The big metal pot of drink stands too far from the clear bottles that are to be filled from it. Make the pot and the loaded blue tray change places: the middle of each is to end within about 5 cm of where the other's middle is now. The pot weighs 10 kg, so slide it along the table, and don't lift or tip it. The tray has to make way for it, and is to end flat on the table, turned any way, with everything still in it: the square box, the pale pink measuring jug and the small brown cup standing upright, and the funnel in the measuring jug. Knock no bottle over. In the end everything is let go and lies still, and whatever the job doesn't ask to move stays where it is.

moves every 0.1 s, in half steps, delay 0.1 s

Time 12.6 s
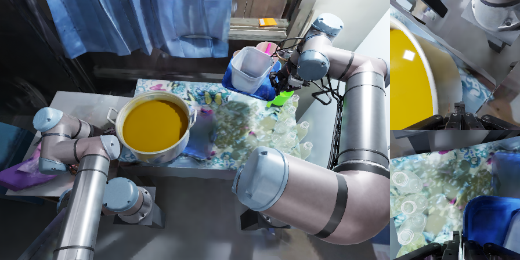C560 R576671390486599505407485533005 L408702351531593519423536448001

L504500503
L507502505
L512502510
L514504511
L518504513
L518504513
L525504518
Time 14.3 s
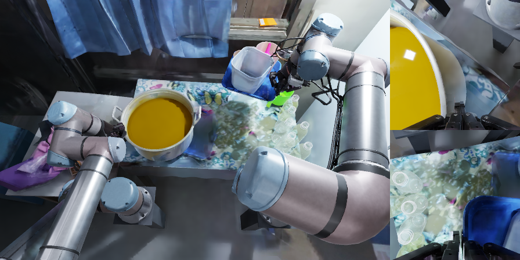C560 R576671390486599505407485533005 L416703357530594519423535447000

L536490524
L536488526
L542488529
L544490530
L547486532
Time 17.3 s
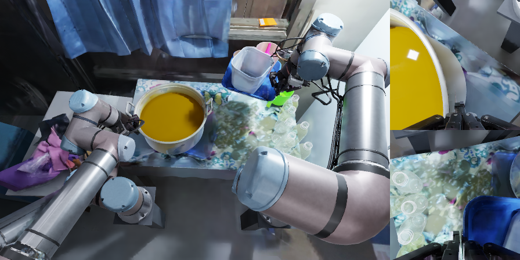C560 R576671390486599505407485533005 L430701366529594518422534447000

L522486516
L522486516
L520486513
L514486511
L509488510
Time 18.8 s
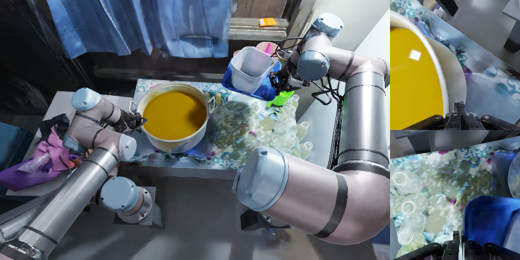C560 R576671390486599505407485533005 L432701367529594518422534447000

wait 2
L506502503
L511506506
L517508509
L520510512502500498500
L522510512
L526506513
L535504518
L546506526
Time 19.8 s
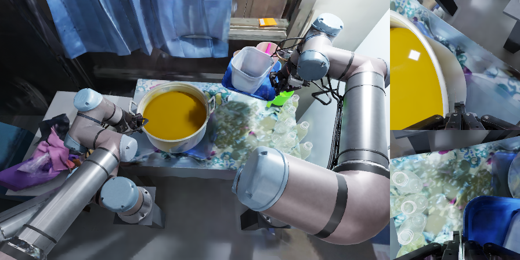C560 R576671390486599505407485533005 L432702367528594518422534447000

L542500525
L540498527
L549498533
L546494530
L551494533
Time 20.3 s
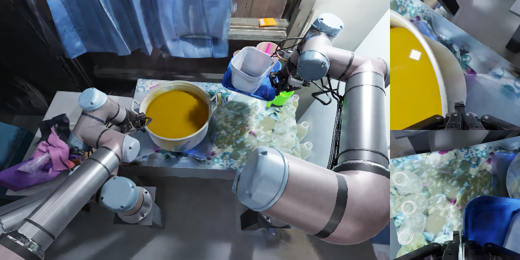C560 R576671390486599505407485533005 L436704369528594518422534447000

L553488535
L546490530
L557492538
L560486540505502497500
L560486540505502497500
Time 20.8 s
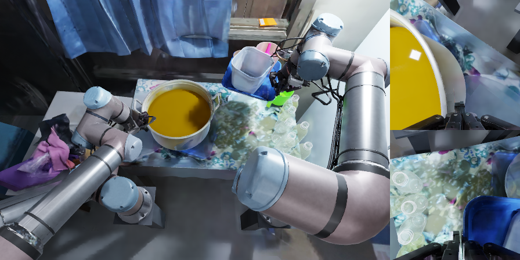C560 R576671390486599505407485533005 L438704370528594518422533446000

L564484543505502497500
L573486551505502497500
L571482548507502495500
L580480554507502495500
L500500500500500500500
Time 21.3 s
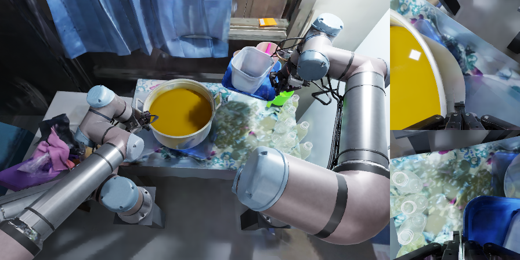C560 R576671390486599505407485533005 L439704371528594518422533446000

L500500500
L484496489
L484498489
L485500491
L491500494
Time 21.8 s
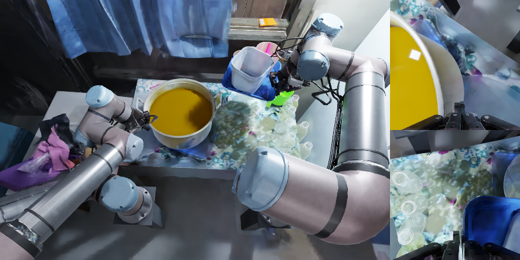C560 R576671390486599505407485533005 L438704370528594517422533446000

L494500497
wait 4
L506496503
L509494506502500498500
L515492509
L518492511505500497500
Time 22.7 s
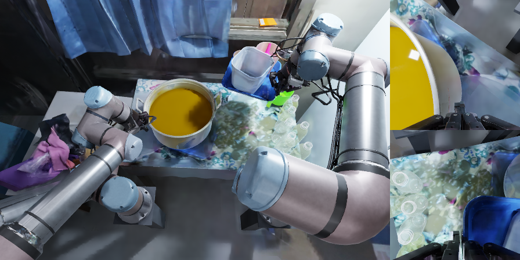C560 R576671390486599505407485533005 L438704370528594518422533446000

L520490512505500497500
L520490513505502497500
L520494513
L522496514
L526496516
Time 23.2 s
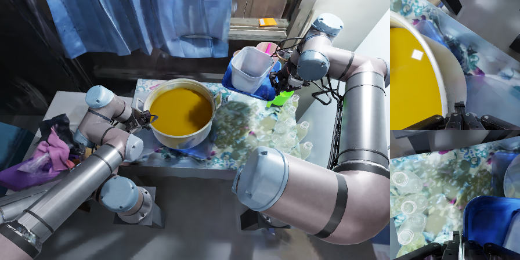C560 R576671390486599505407485533005 L440703371529594519422534447000

L527492519
L529492519
L535492524
L538490525
L540488527
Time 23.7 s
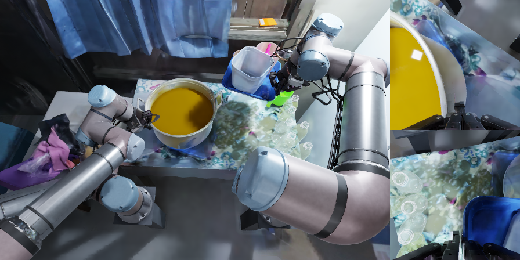C560 R576671390486599505407485533005 L441703372529594519422534447000

L545490532
L544484530505500497500
L547484532505500497500
L547482532505500495500
L553482535505500497500
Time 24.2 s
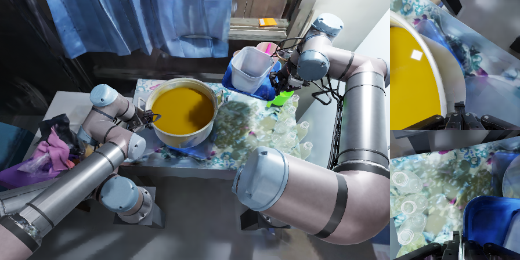C560 R576671390486599505407485533005 L442704373528594518422533447000

L555480538505500495500
L560480542505500495500
L562478543505500495500
L567478546505500495500
L564478543505502495500
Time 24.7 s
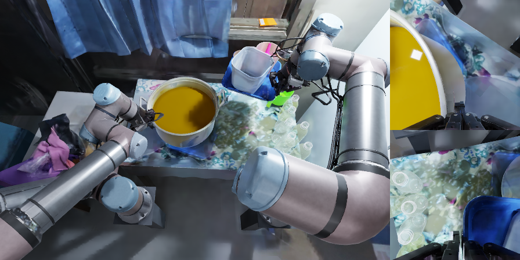C560 R576671390486599505407485533005 L444704374528594518422533446000

L565478545505502495500
L565476545505502495500
L571476548505502495500
L569474546507502495500
L571474548507502495500
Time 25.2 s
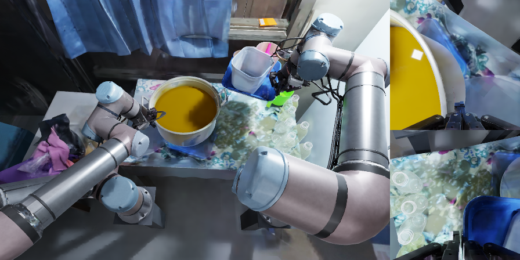C560 R576671390486599505407485533005 L446704375528594518422533446000

L575474549507502495500
L578476554505502495500
L573470549507502493500
L577470551507502493500
L500500500500500500500
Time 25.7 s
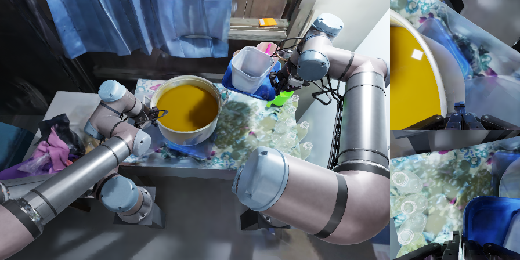C560 R576671390486599505407485533005 L447704376527595518422533446000

L500500500
L485496491
L484498489
L485500491
L491500494
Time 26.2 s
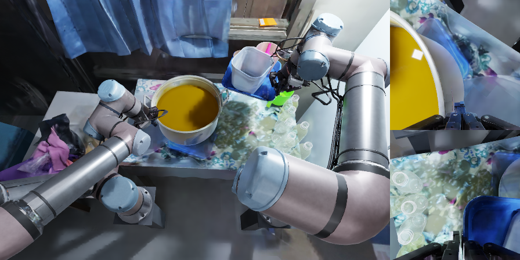C560 R576671390486599505407485533005 L446704376527595517422532446000

L494500497
hold
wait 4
L504496501500500502500
L508494503497500506500
L511490506494500509500
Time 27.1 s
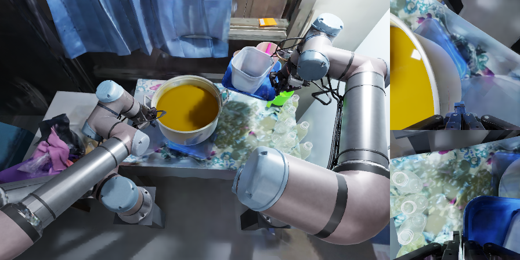C560 R576671390486599505407485533005 L446703375526595517422531446000

L515488509494502511500
L517488509494502513500
L517486509493502515500
L518490511494500511500
L518494511497500508500
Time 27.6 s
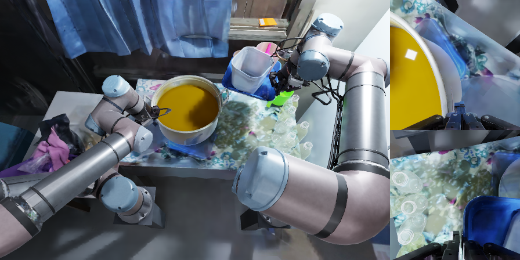C560 R576671390486599505407485533005 L448702376521597513420525445000

L520496513
L524494516
L531492521
L536490526
L535488524
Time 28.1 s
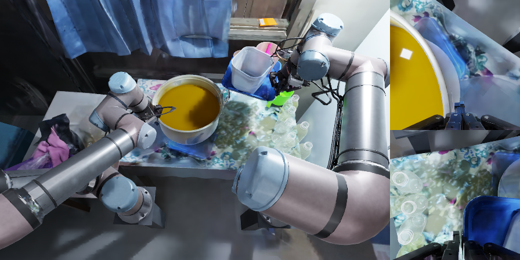C560 R576671390486599505407485533005 L449703377518598512420521445000

L544488530
L549484535
L549484533
L555482538
L562482543
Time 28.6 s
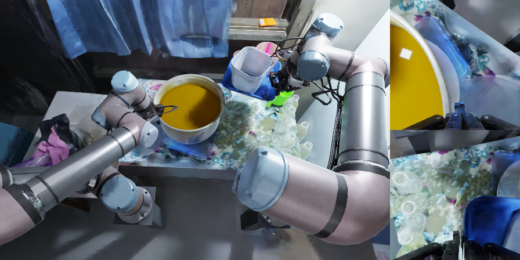C560 R576671390486599505407485533005 L451703379517598511419521444000

L557480538
L564480543
L571480548
L571484548
L577478551505502495500
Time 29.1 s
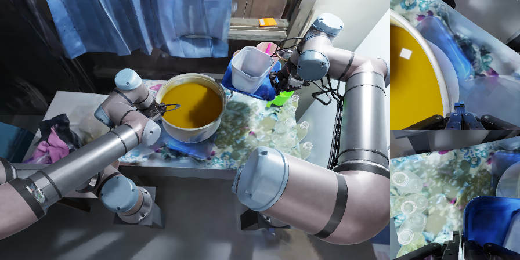C560 R576671390486599505407485533005 L453703380517598511419520444000

L584478557505502495500
L577478551505502495500
L584476557505502495500
L593476562505502495500
L597478565505502495500
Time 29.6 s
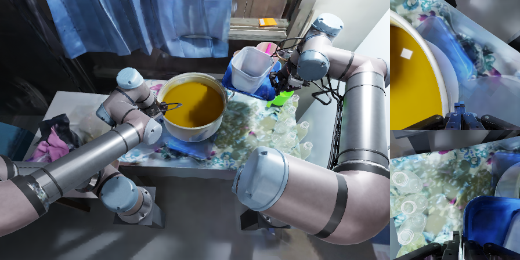C560 R576671390486599505407485533005 L455703382516598510419519444000

L500500500500500500500
L500500500
L507498505
L509496508
L509496506
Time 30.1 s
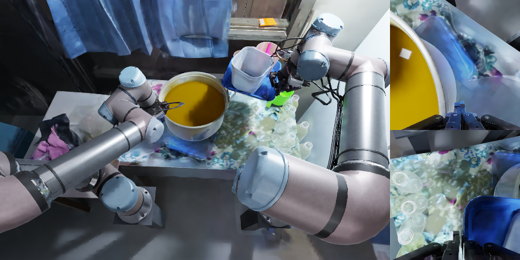C560 R576671390486599505407485533005 L455703381516598510419519444000

L505496505
L504498503
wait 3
L505500505507500493500
L512502510511502486500
L518502515516502478500
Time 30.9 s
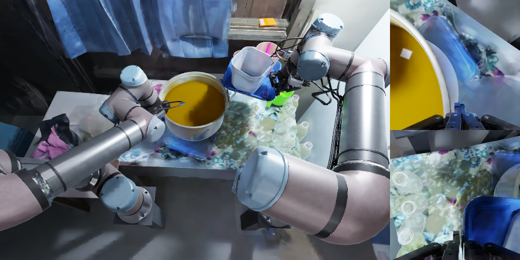C560 R576671390486599505407485533005 L456703382517598511420520444000

L523500518518502475500
L533494524521502473500
L541492531524504467500
L538488529521504471500
L542488529516502476500
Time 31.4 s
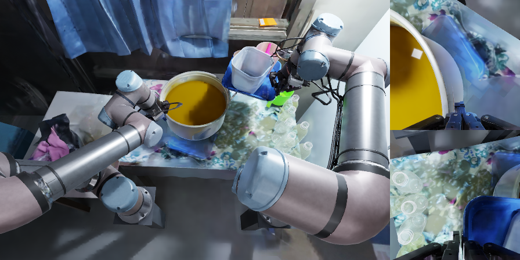C560 R576671390486599505407485533005 L457703383523596516421528446000

L553486537516502476500
L551486535513502480500
L558482538513502480500
L562482541513502482500
L565482545513502482500
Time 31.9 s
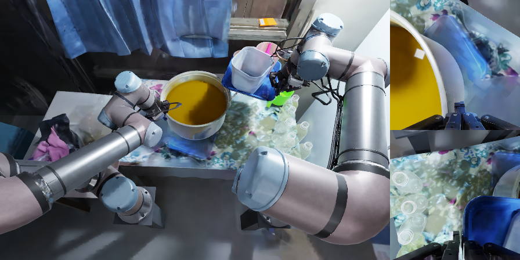C560 R576671390486599505407485533005 L459703385526595517422531446000

L558478538513502484500
L558476538513502484500
L557476536511502486500
L560478539511502486500
L555474534511502486500
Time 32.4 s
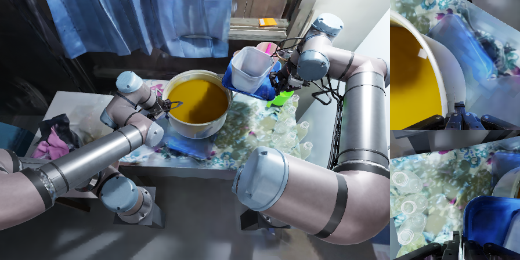C560 R576671390486599505407485533005 L460703386527594519422533446000

L557474536510502488500
L555472534508502487500
L559472536508502487500
L559470536508502487500
L562468539508502487500
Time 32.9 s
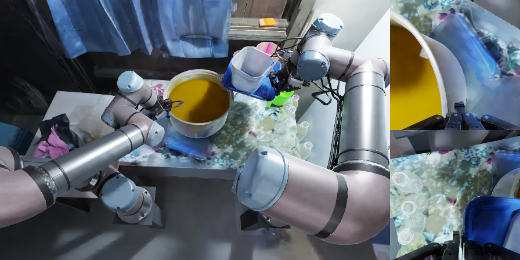C560 R576671390486599505407485533005 L462703387529594519423534447000

L557470536508502489500
L561470537508502489500
L557470534508502491500
L559470536508502491500
L553470533508502491500
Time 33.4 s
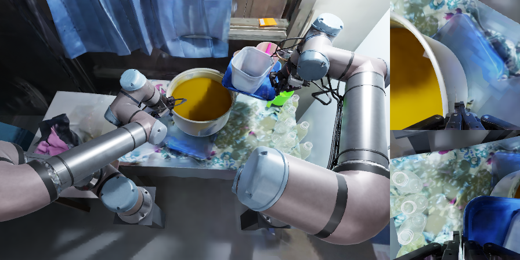C560 R576671390486599505407485533005 L465702389530593520423536447000

L555472534505502493500
L552472531505502493500
L550478531505502495500
L555480534505502495500
L552476531505502493500
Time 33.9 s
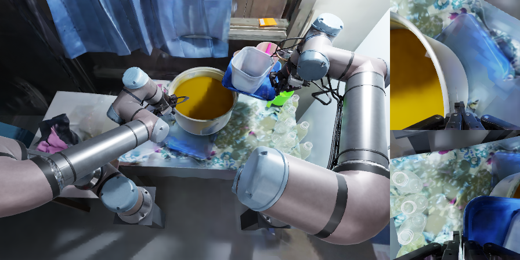C560 R576671390486599505407485533005 L468701391530593520423536447000

L554474531505502493500
L559476536505502493500
L566478540505502495500
L561474537505504493500
L562476539505502493500
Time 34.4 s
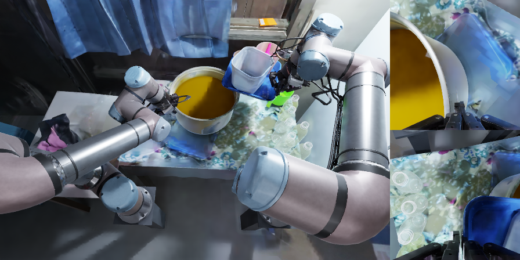C560 R576671390486599505407485533005 L469701392530593520423536447000

L568478542505502493500
L566478540507502493500
L564480539505502495500
L570482542505502495500
L577484547505502495500
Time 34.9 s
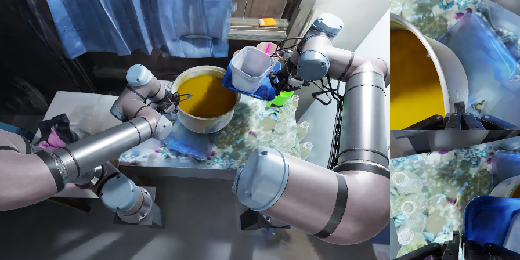C560 R576671390486599505407485533005 L471701394530593520423536447000

L572478542505502493500
L572478542505502493500
L576478545505502493500
L578478545505502493500
L583482550505502493500
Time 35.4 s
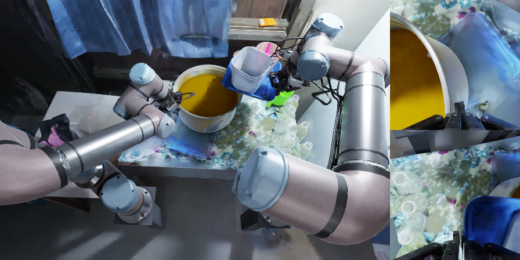C560 R576671390486599505407485533005 L474701395530593520423536447000

L580476546507502493500
L583474548507502493500
L590476554505502493500
L601476562507502493500
L500500500500500500500
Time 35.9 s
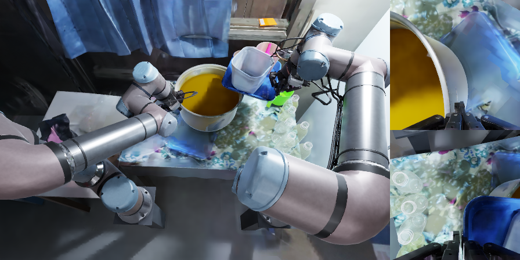C560 R576671390486599505407485533005 L475701396530593520423536447000

L500500500
L496502497
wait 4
L501510508503504496500
L501518516505510493500
L509518520505510493500
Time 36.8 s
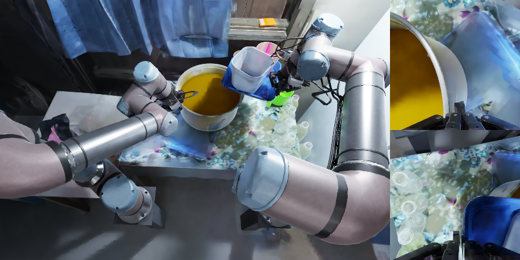C560 R576671390486599505407485533005 L475701397530593520423536448000

L513516520503508494500
L521508520503504496500
L527500519
L531498523
L536492524
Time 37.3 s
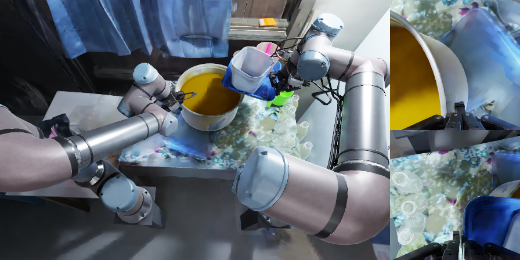C560 R576671390486599505407485533005 L475704398531593520422537449000

L542490527
L544486528
L549484533
L551482533505502495500
L557480536505502495500
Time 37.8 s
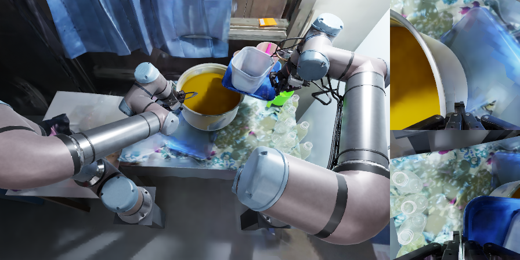C560 R576671390486599505407485533005 L477704399531593519422536449000

L557478534505502495500
L563478537505502495500
L563478537505504495500
L566476540505502495500
L568474540505504495500
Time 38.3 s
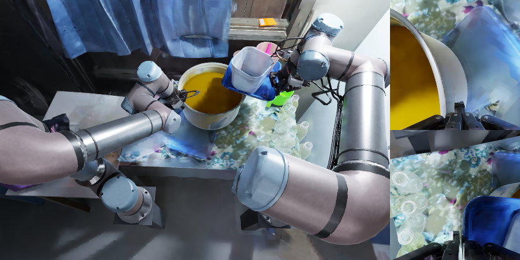C560 R576671390486599505407485533005 L478704400531593519422536449000

L574474545505504495500
L572472541505504495500
L576472543505504495500
L580474546505504495500
L587476551505504495500
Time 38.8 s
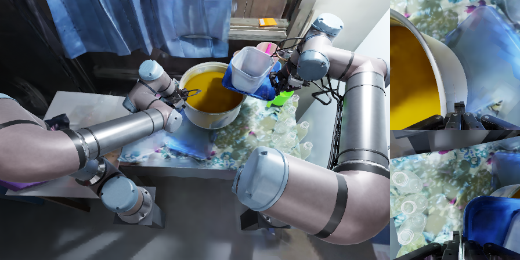C560 R576671390486599505407485533005 L480704401530593519422536449000

L582470544505504493500
L583468546505504493500
L589466551505504493500
L591466552505504493500
L594464554505504493500
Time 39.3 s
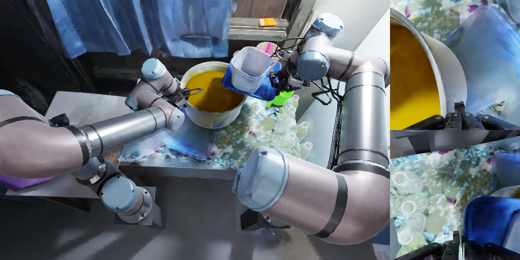C560 R576671390486599505407485533005 L482704403530594519422535449000

L585466547507504493500
L589464549507504493500
L591466550507504493500
L595468552507504493500
L500500500500500500500
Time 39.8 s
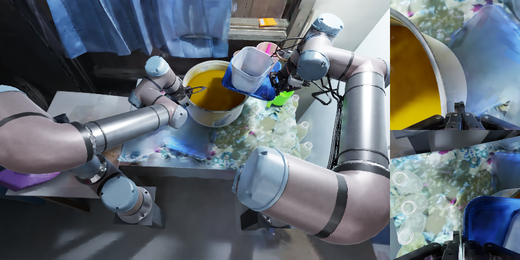C560 R576671390486599505407485533005 L484703404529594518422535449000

L500500500
L496500497
L506498503
L508498503
L506498503
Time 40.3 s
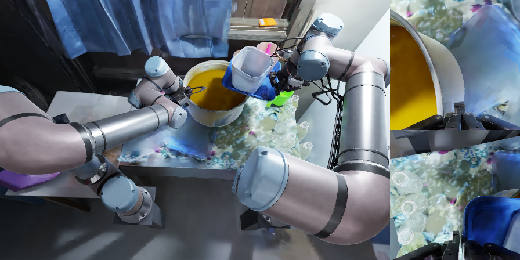C560 R576671390486599505407485533005 L483704404529594518422534448000

L504498503
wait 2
L508496503503502496500
L515494507505504495500
L521494510505504495500
L522498512505504495500
L524496512
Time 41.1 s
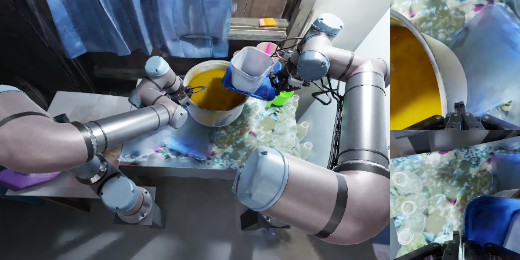C560 R576671390486599505407485533005 L484704404530593519422536449000

L528492515
L532490517
L535486518
L541484521
L545484524
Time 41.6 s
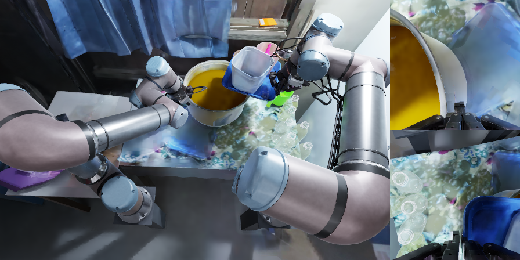C560 R576671390486599505407485533005 L485704405530593519421536449000

L550482527
L548480526
L548482526
L548482526
L554480529
